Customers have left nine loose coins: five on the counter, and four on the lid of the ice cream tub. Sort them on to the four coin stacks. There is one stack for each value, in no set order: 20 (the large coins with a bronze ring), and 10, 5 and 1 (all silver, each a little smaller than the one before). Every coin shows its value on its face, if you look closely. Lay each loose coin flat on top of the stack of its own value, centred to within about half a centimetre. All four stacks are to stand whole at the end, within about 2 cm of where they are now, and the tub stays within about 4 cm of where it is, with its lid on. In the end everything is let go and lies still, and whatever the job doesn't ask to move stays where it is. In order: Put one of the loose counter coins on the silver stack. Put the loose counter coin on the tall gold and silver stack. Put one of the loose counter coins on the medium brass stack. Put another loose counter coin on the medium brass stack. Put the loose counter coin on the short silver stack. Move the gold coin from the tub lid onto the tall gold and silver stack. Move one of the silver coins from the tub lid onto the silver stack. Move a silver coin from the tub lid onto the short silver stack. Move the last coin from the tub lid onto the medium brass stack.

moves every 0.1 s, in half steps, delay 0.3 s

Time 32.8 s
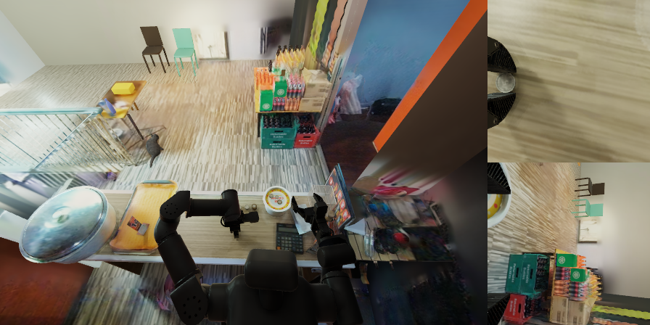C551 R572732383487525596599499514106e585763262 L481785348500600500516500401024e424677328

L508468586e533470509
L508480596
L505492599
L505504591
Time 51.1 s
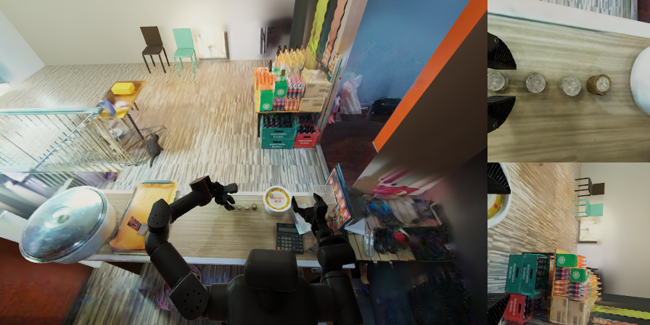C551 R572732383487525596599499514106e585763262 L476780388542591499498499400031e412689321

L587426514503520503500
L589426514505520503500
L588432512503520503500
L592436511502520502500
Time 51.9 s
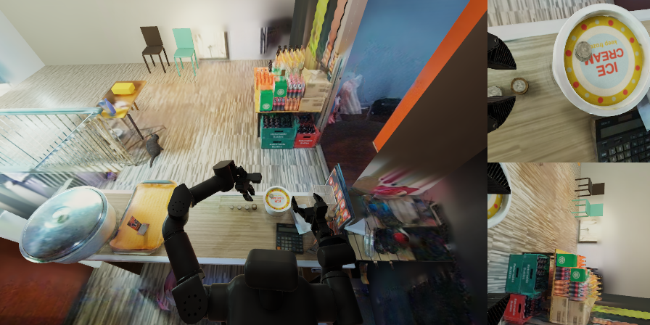C551 R572732383487525596599499514106e585763262 L508756391537592489472500404031e434679332

L579506508500518502500
L565508507500518502500
L542506507500512502500
L531506504500508502500
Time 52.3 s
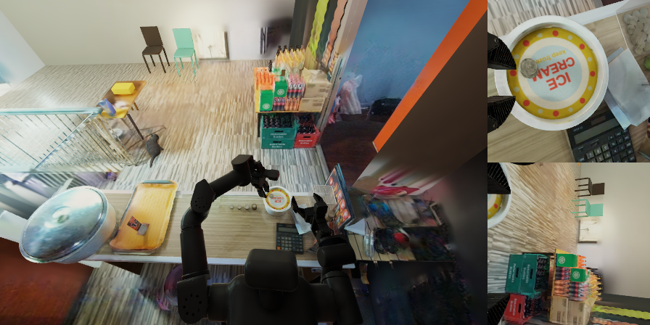C551 R572732383487525596599499514106e585763262 L528753393532593485457500410031e453680337

L517504504
L513502501
L504500501
hold
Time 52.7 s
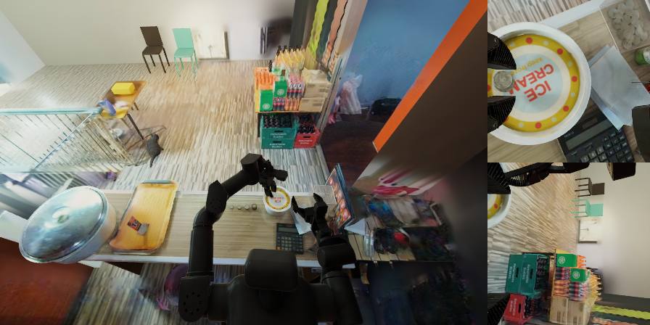C551 R572732383487525596599499514106e585763262 L536754394530594482450500413031e465683337

hold
hold
L502510500
L500516500
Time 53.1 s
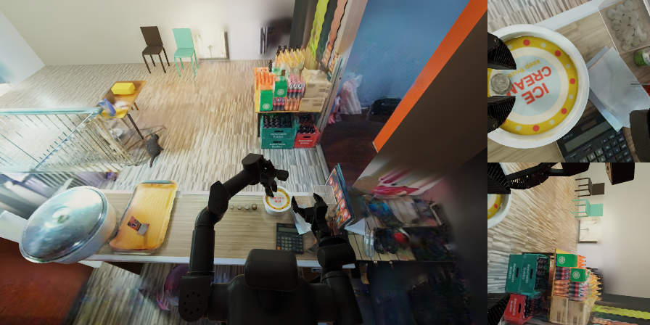C551 R572732383487525596599499514106e585763262 L537754394530594482450500413031e467684337

L500518500
L498516502
L498512502502502500500
L500510502
L498512500
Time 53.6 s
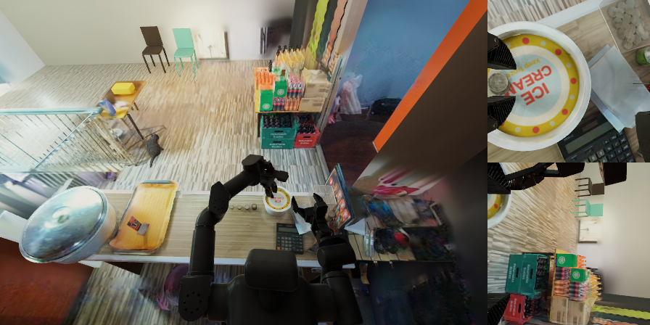C551 R572732383487525596599499514106e585763262 L537757394530594482450499414031e467685337

L498514500
L498512500
L498506500500500502488e500516500
L498502502500500502488e500514500
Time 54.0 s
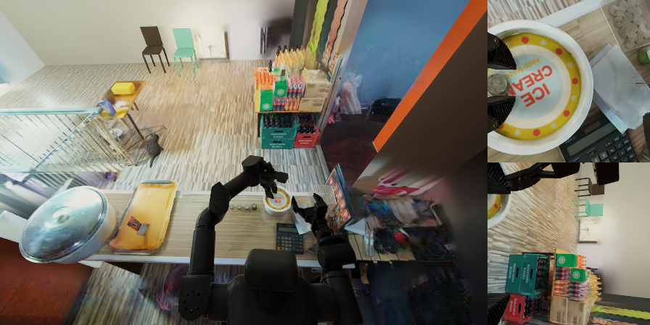C551 R572732383487525596599499514106e585763262 L537759394530594483449500414031e467686337

L505498497497498497491
L500500500500498498495
L500500500500500500495
L500500500500500500495
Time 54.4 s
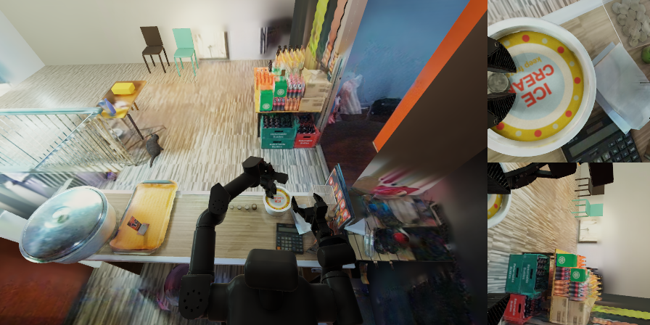C551 R572732383487525596599499514106e585763262 L537760394529594483449500414024e467688337

L500500500500500500505
hold
hold
hold
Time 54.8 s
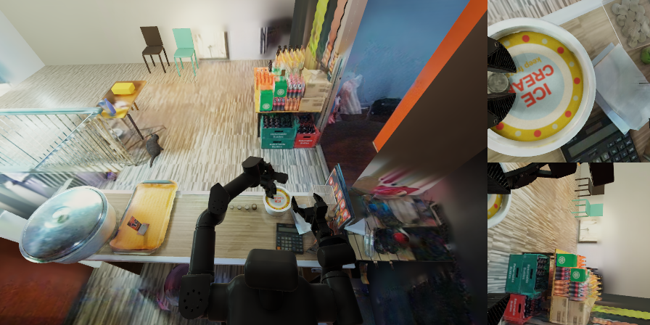C551 R572732383487525596599499514106e585763262 L537760394529594482449500414024e466688337

L500492500
L500486500
L485468499500498500500
L471456498500496500500
L440452496500494500500
L420456488500494498500
L408484489502492500500
L409512487502494500500
